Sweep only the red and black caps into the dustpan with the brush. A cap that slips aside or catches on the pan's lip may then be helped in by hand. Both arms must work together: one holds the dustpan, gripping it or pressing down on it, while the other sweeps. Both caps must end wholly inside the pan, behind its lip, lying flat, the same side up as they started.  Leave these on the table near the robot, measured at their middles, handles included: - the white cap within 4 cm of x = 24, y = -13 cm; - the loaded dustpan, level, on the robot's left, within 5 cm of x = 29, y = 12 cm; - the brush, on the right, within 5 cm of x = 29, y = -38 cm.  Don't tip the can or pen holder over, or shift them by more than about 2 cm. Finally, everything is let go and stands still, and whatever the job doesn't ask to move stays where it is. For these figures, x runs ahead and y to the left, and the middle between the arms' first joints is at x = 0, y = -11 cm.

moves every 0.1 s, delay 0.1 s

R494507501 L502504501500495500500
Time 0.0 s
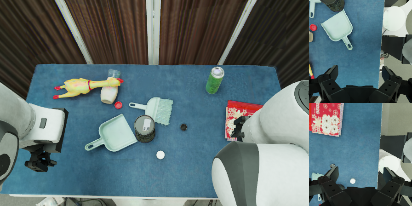C568 R552648272500600496498496400086e549559157 L431647278501600496497496400085e425560163

R487514502500501500500 L503508502499489501500
R478523504501502500495 L505514503499484501495
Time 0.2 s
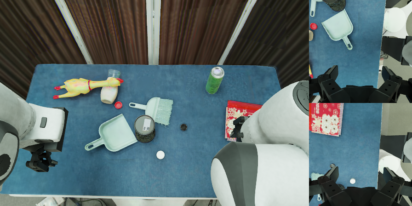C568 R550650272500600495497495400086e549559158 L431649278501600496505496400085e426559164

R475526506501503500495 L506517505498482501495
R475526505501503500494 L507517505499481501493
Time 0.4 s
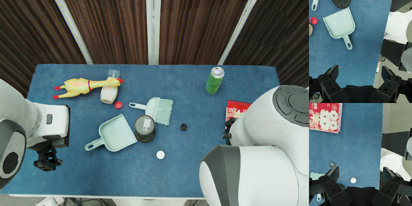C568 R547654273501600496496496400082e549558160 L432651279501600495515495401082e427558166

R475526505 L507517505498480501500
R475526505501502500495 L507516504499480501494
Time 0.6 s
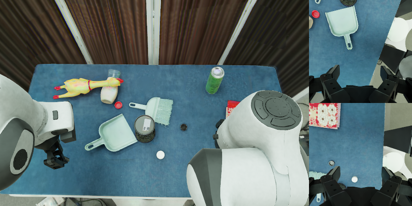C568 R542659274501600496494496400079e549557163 L434655280501600494529494404078e428557169

R474526506501503501500 L506517504498481501500
R475526506501503501494 L506517504499481501494
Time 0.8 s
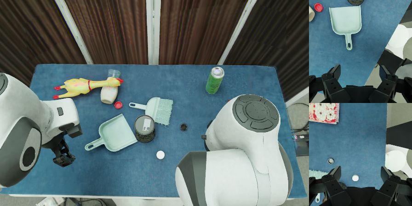C568 R537665275501600497493497400075e549556167 L435658280501600493543493410074e430556171

R475526505 L507517505498481500500
R475526505500502500495 L506516505498481500495
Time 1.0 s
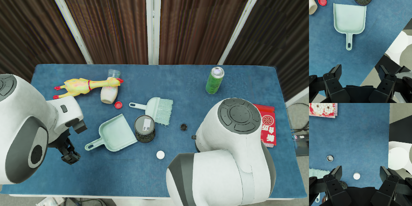C568 R532670276500600497491497400072e548554172 L436661281502600492555492417071e431555174

R474526505501503500500 L506516505498480500500
R475526506501503500495 L507516505499480500495
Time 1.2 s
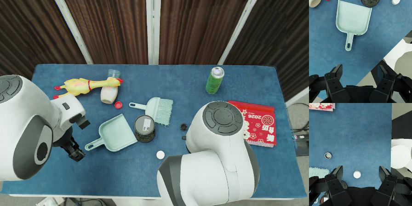C568 R527675277500600498490498401069e547553177 L437665282503599490567491426068e432555177

R475526505501503500500 L507516504498481500500
R475526505500503500494 L507517504498481500495
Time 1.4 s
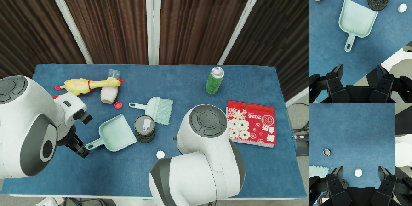C568 R520682278500600498487498401064e546552185 L439669283505599490579490439064e433554181

R474526506 L507517505498481500500
R475525506501502500495 L507516505499481500494
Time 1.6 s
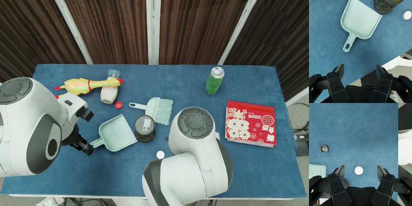C568 R515687279500600498486498401062e544552192 L440672284507599489587489452061e433553185

R477524506 L506516504499480499500
R480523504501502500494 L506516505499480499495
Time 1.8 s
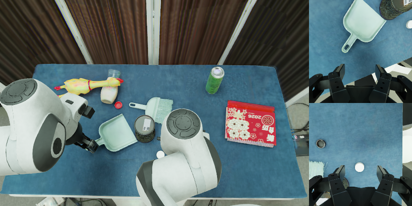C568 R511691280500600499484499401060e543552198 L441674284508599489592488461058e433553187

R482522504 L507517504498481499500
R487520504500502500500 L508517505498481499495
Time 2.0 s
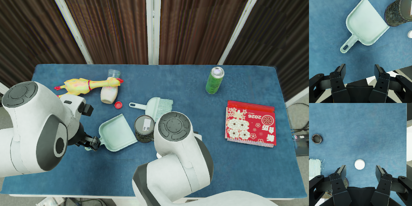C568 R506697281500600499483499401056e542554205 L443679285511599489597487479054e433552191

R490518503 L507516505499481499500
R494516503 L506517505499481499493
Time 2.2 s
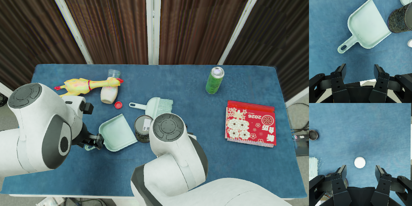C568 R504700281500600499482499402056e541555210 L444682286513599490599486493051e433552195

R495515502501501500500 L506517504499480499500
R497513502 L507517504499480498494
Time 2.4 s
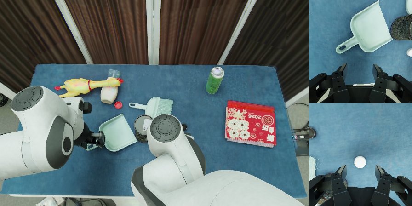C568 R503703281500600499481499402056e541556214 L446685286515598491599485508048e433552198

R498510501 L506516504499481498500
R499506501 L507517504499481498495
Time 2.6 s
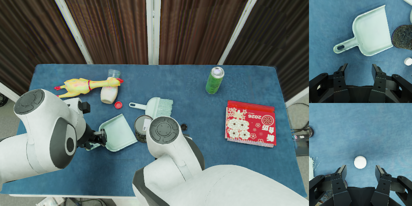C568 R503705281500600500481500402056e541556217 L447688287518598492596484522044e433552201

R499504501 L507518505500481499500
R499502501 L507520505500481499495
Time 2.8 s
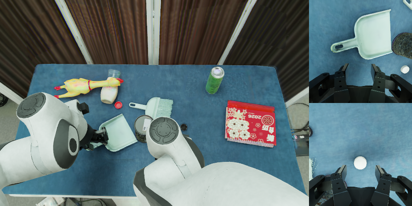C568 R503706282500600500481500402056e541557217 L448692288520598495592483536042e432552205

R499502501 L506519503500482499500
L505513503500489499500
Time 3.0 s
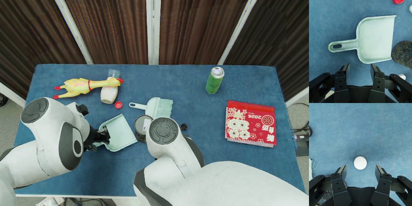C568 R503706282500600500481500402056e541557218 L449696289521598497586483548038e432553208

L503510502500493499500
L502509501500494499500
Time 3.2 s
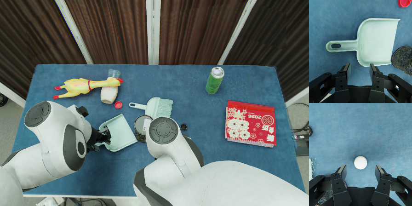C568 R503706282500600500481500402056e541557218 L450698289522598498583483552038e432553211

L502511501500496499500
L502510501500497500500
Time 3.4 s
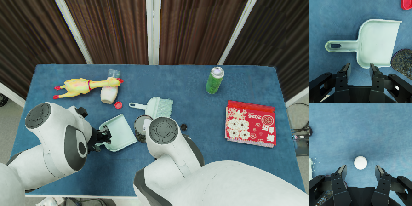C568 R503706282500600500481500402056e541557218 L450700289522597499581482555038e431553213

L502508502500497500500
L502507502500496500500
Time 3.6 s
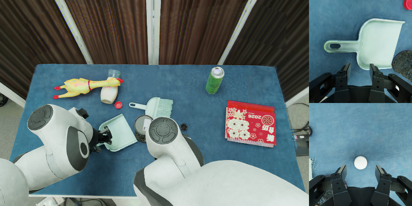C568 R503706282500600500481500402056e541557218 L450701289522598499580482557038e431554215

L502508501500496499500
L502507501500497499500
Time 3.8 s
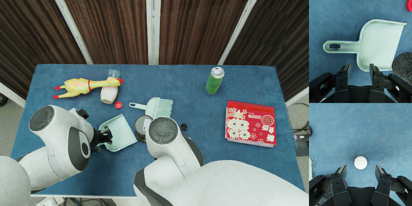C568 R503706282500600500481500402056e541557218 L450703289523597500578482560038e431554217

L501504501
hold
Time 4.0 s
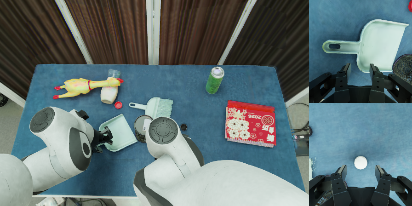C568 R503706282500600500481500402056e541557218 L450704289523597500578482560038e431554218

hold
hold
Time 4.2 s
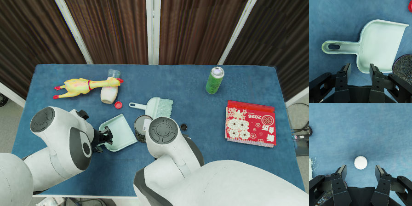C568 R503706282500600500481500402056e541557218 L450704289523597500578482560038e431555218

hold
R500506500 L501506500
R500511500 L500512500
R500517500 L500517500
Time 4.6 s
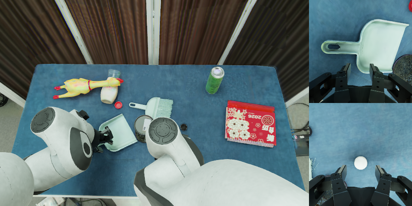C568 R503708282500600500481500402056e541557220 L451705289523597500578482560038e431555220

R501517501 L500518501
R501514501 L501514501
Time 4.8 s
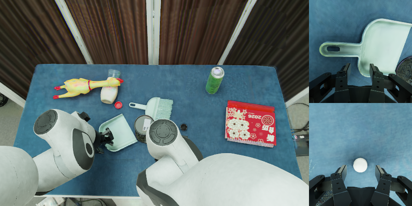C568 R503712282500600500481500402056e540559224 L450710289523597500578482560038e430557225

R500511501 L500511501
R500507501 L500507501
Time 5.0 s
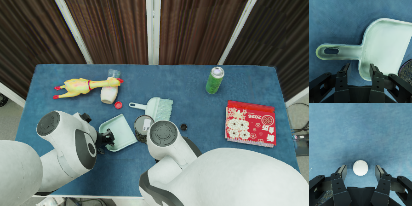C568 R503715282500600500481500402056e540561227 L451712289523597500578482560038e430558228

R500505500 L500505501
R500502500500501500460 L500503501501501500462
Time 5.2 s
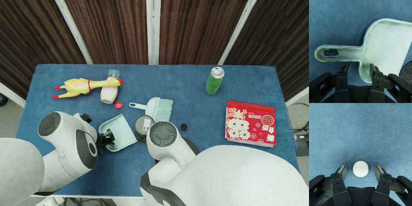C568 R503716282500600500481500402056e540561228 L451713289523597500578482560038e429558229

R500500500500500500460 L500501501501501500462
R500499500500500500460 L500500500500500500465
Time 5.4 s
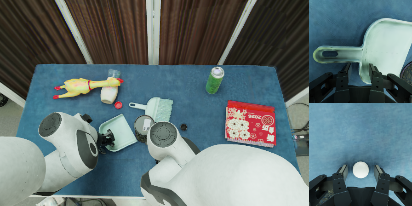C568 R503716282500600500480500402042e540561228 L451713289523597500578481559026e429558230

R500500500500500500460 L499500500500500500473
R500500500500500500468 L499500500500500500482
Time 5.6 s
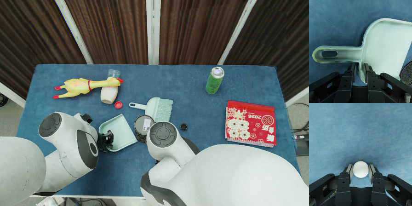C568 R503716282500600500481500402031e540561228 L451713289523597500578481560013e429558230

R500500500500500500471 L499500500500500500491
R500500500500500500471
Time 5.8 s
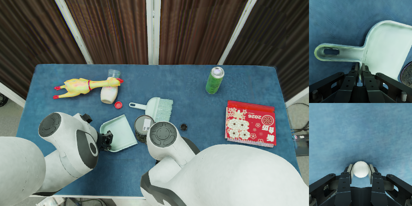C568 R503716282500600500480500402030e540561228 L450713290523597500578481560005e429558230

R500500500500500500471
hold
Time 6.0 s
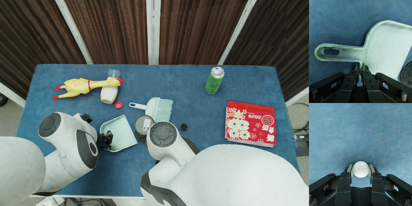C568 R503716282500600500480500402030e540561228 L450713289523597500578481560005e429558230

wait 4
R500491499
R500482498
R498476488
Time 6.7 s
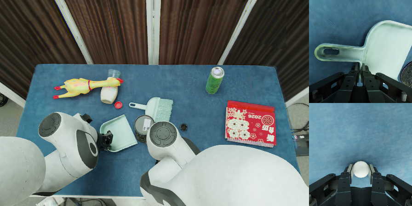C568 R503714282500600500480500402030e540560226 L450713289523597500578481560005e429558230

R496477479
R493488469
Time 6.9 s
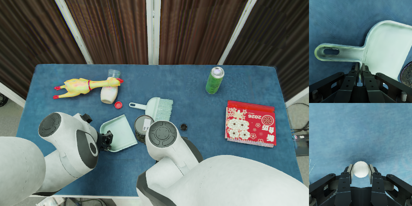C568 R502708278500600500480500402030e540557218 L450713289523597500578481560005e429558230

R492495468
R492500466
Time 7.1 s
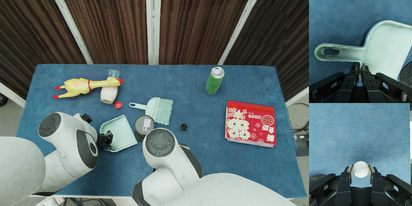C568 R500707271500600499481500402030e540556213 L450713289523597500578481560005e429558230

R491499467
R495498480
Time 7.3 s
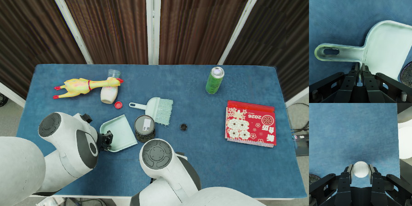C568 R499707266500600499481499402030e539555211 L450713289523597500578481560005e429558230

R496502484
R496506486
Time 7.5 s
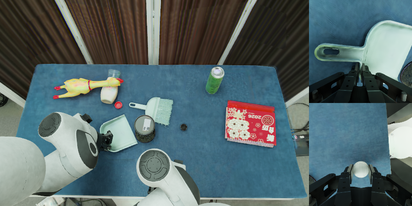C568 R497707262500600500481500402030e538554207 L450713289523597500578481560005e429558230

R495508481
R496504488
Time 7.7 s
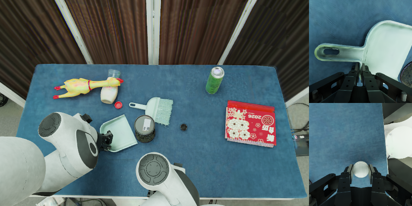C568 R497709259500600499481499402030e538554208 L450713289523597500578481560005e429558230

R499506496
R500509499
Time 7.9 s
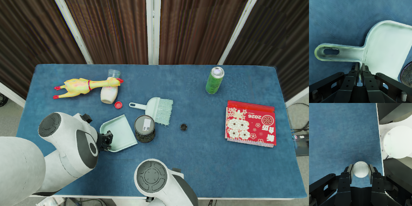C568 R496710257500600500481500402030e537555209 L450713289523597500578481560005e429558230

R500512498
R500509499
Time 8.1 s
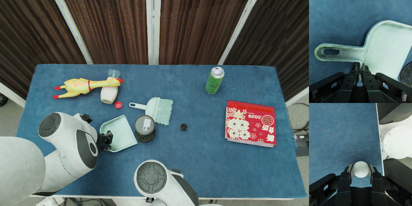C568 R496712256500600500481500402030e537555211 L450713289523597500578481560005e429558230

R499506500
R498506499
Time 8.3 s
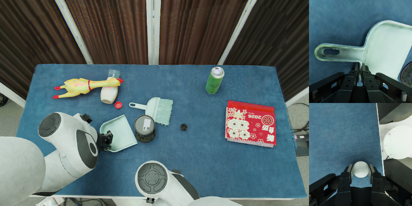C568 R496713256500600500481500402030e537556214 L450713289523597500578481560005e429558230

R498508499
R500507500
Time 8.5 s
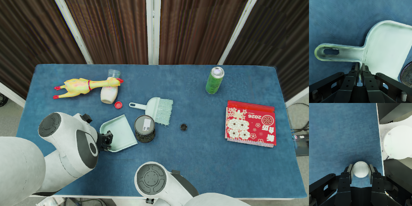C568 R496715255500600500481500402030e537557216 L450713289523597500578481560005e429558230

R500503500
hold
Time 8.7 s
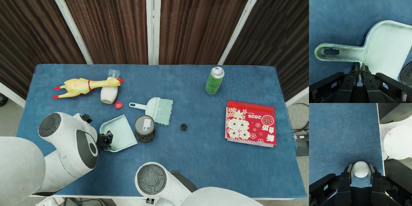C568 R496716255500600500481500402030e537557217 L450713289523597500578481560005e429558230

hold
hold
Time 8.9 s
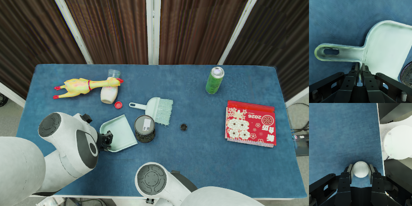C568 R496716255500600500481500402030e536557217 L450713289523597500578481560005e429558230

hold
R500499500500500500519
R500500500500500500519
